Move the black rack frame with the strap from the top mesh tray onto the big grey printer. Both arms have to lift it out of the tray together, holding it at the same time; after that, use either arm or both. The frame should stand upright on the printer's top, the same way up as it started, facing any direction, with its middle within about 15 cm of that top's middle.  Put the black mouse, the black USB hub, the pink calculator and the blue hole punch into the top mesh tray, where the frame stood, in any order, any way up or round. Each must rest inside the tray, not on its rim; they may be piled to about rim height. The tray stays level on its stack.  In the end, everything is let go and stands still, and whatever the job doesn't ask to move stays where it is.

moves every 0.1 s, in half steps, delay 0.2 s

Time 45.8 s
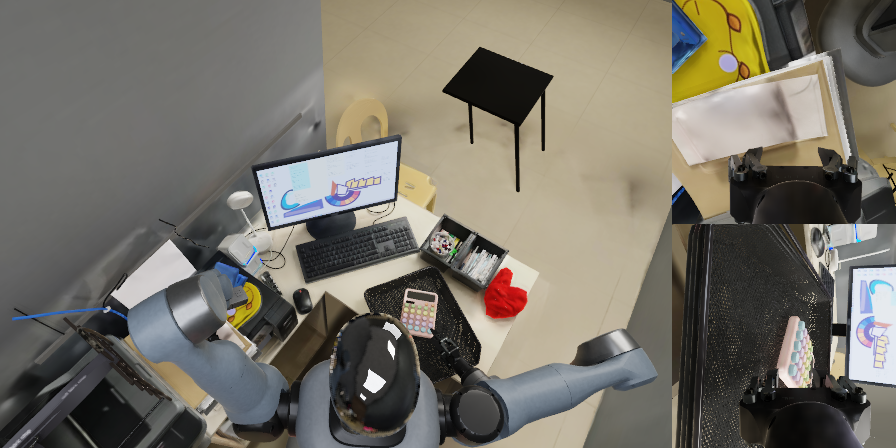C558 R574837349457542580479409536046e648726299 L405793324471594480553499416076e441643296

R504476491498502502514e506474469
R505472495500500500510
R503480496
R500480498500500500521
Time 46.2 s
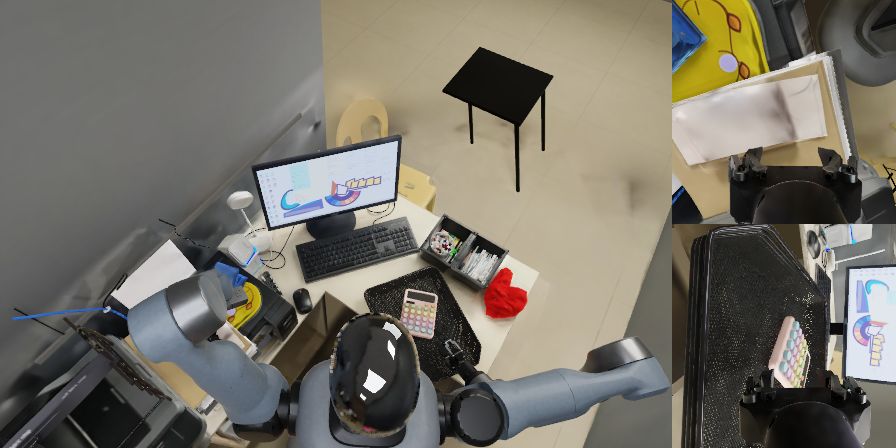C558 R575833346457542580480409537058e650721294 L405793324471594480553499416076e441643296

R498474498500502500521
R498472498498500500514
R498472498
R500472500e492470511
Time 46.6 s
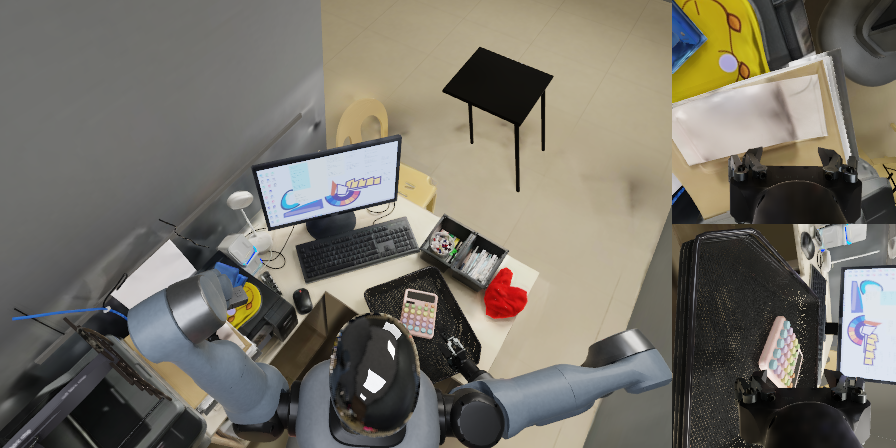C558 R576828346457542580480409536079e648716296 L405793324471594480553499416076e441643296

R498478498e496478501
R498490498
hold
hold
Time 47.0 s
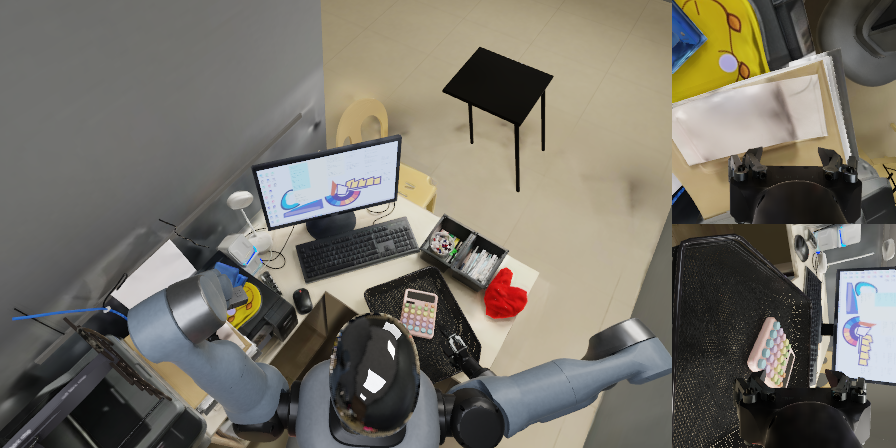C558 R575822346457542580480409537080e647710299 L405793324471594480553499416076e441643296

hold
R502518447494492499500e498508510
R503538327482472497500e490518541
R513536229467458500500e481532564
R516514265467466502500e483532556
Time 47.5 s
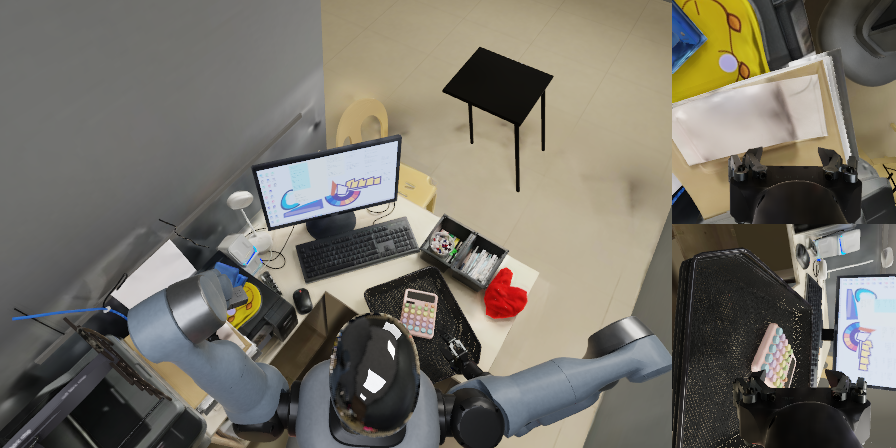C558 R574823336452543576478410537080e646710301 L405793324471594480553499416076e441643296

R513504391484484499500e491518525
R505502474
hold
hold
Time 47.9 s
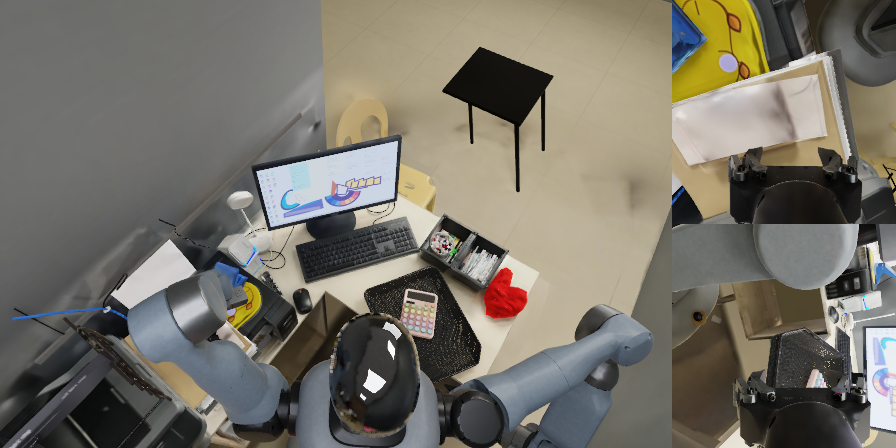C558 R576826301439553558470416546080e644715310 L405793324471594480553499416076e440643296

hold
L509506518510492492500e484502489
L527516569534474472500e440510462
L535514633558452452500e393526432
L520494679573438441500e366548416
L487470689576434444500e368564417
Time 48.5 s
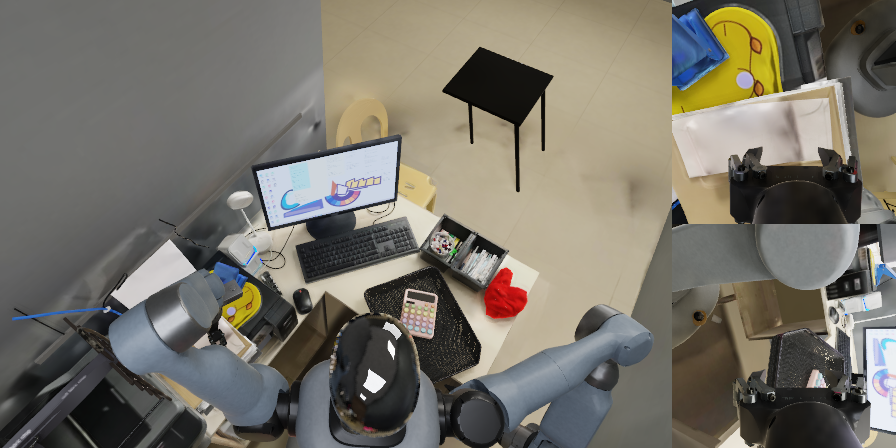C558 R576826301439554558470416546080e644715310 L410796334488599494565503424076e432645291

L462462660562440453500e391566432
L465472597538462471500e430550460
L478486538516486489500e474520485
L494496509
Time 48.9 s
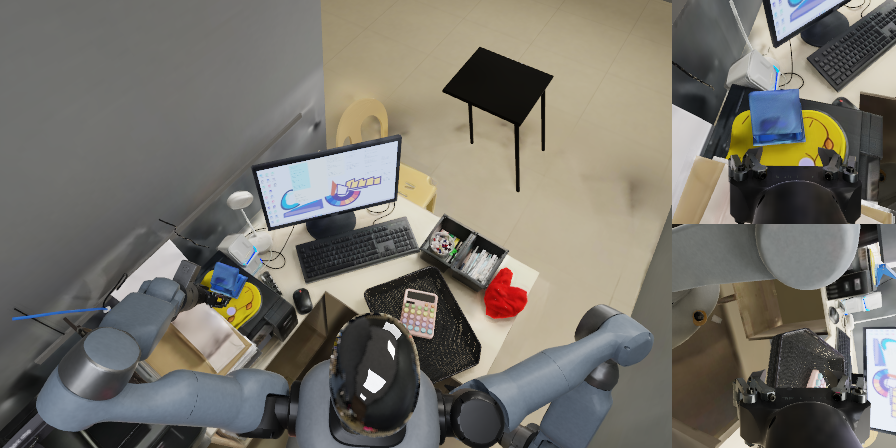C558 R576826301439554558470416546080e644715310 L409792368517589541592501461076e409656277

hold
hold
hold
L501510504500500500518
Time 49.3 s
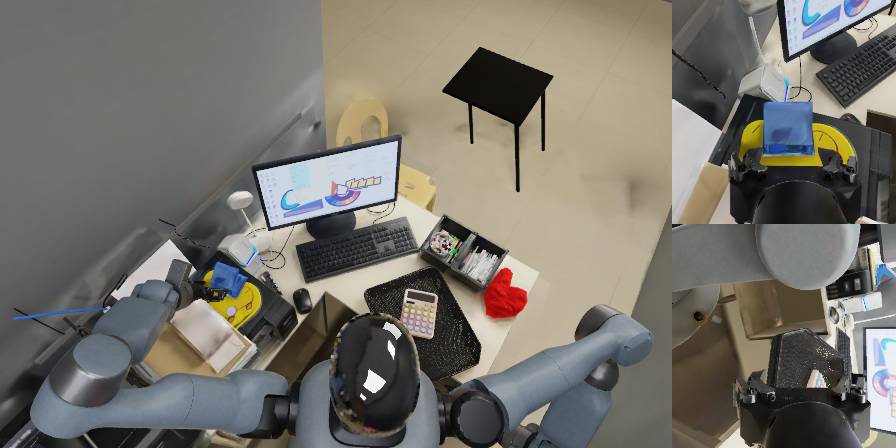C558 R576826301439554558470416546080e644715310 L408790371518587546593500464076e406659275

L504520511500500500518
L506524513500500500512
L504520511
L504520513500500500510
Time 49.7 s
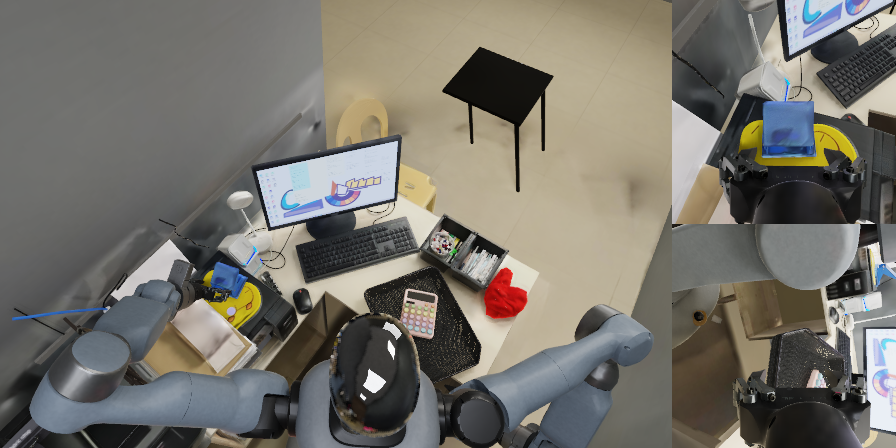C558 R576826301439554558470416546080e644715310 L408793372518587546593500464092e404660277

L505522515500500500509
L506524513500502500507
L504520511
L502518511
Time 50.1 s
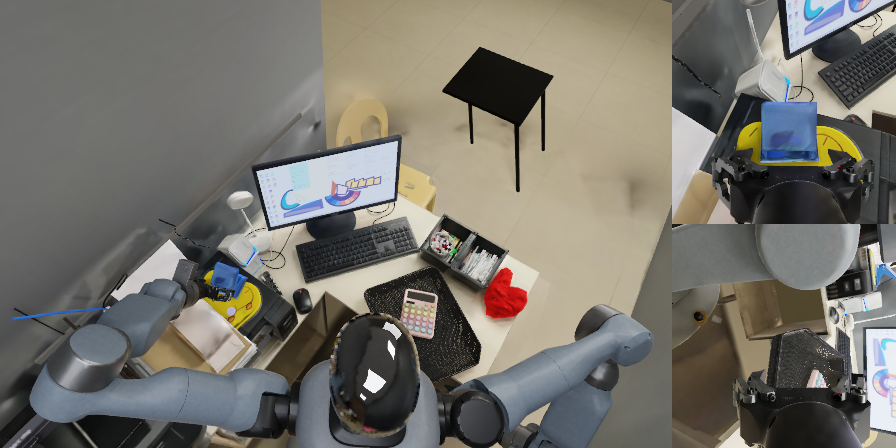C558 R576826301439554558470416546080e644715310 L409798375518587546593500464102e400663281

L504518513
L506520513
L504520513
L501512506498500502461
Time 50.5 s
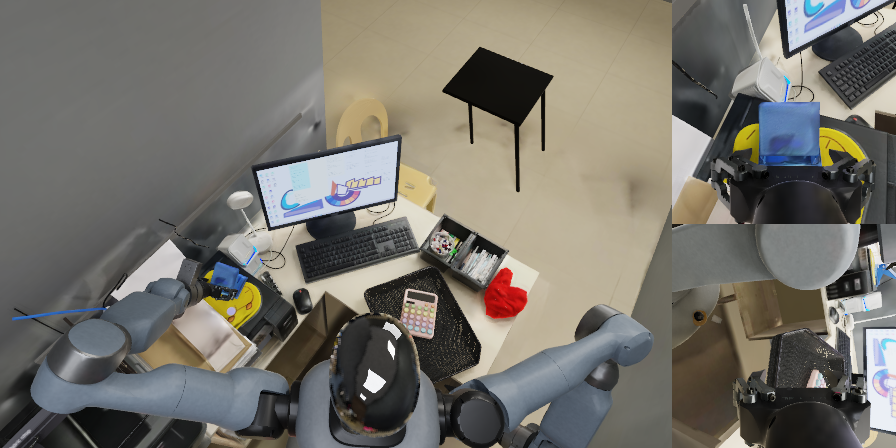C558 R576826301439554558470416546080e644715310 L410802377518587546593500463102e397666284

L500504502500500502461
L500500502500500500471
L500500498500500500486
L500500500500500500486
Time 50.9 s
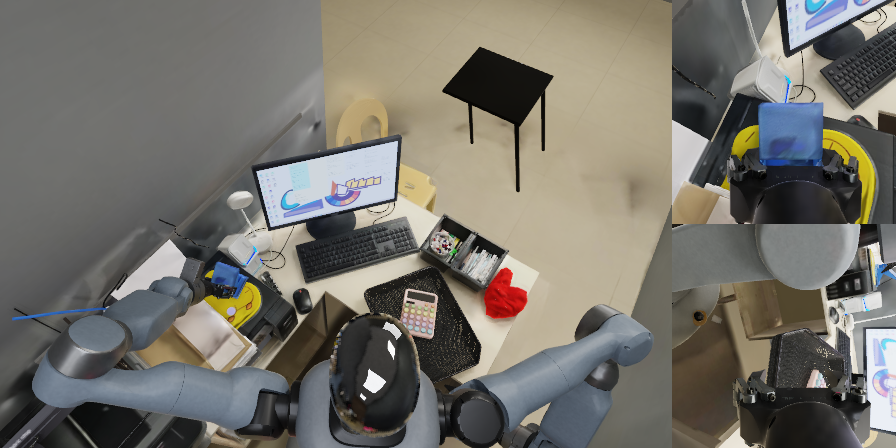C558 R576826301439554558470416546080e644715310 L410804379518587546593500463078e396668286

L500500500500500500486
L500488500
L500476500
L502466502
L502466502
